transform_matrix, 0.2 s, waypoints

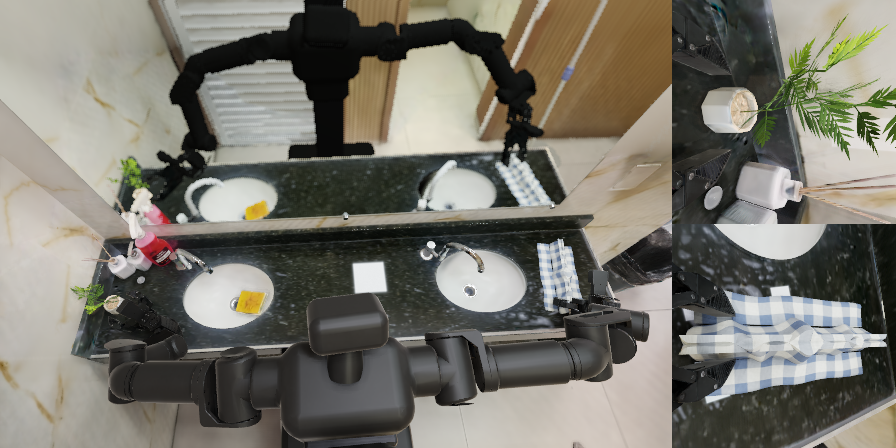R 253 -798 18, 44 -10 -89, -21 -98 1, 52. L 319 771 33, 43 85 -31, 89 -45 0, 87. Camera -95 13 1272, 49 -1 -87, -5 -100 -1
right matrix: 0.875 -0.209 0.436 0.253 -0.182 -0.978 -0.102 -0.798 0.448 0.010 -0.894 0.018; gripper: 0.052
left matrix: 0.135 0.892 0.432 0.319 0.274 -0.453 0.849 0.771 0.952 0.004 -0.305 0.033; gripper: 0.087

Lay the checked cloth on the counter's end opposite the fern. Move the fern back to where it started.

right matrix: 0.877 -0.208 0.432 0.256 -0.187 -0.978 -0.091 -0.794 0.442 -0.001 -0.897 0.007; gripper: 0.092
left matrix: 0.133 0.893 0.431 0.296 0.277 -0.451 0.849 0.730 0.952 0.006 -0.307 0.049; gripper: 0.088
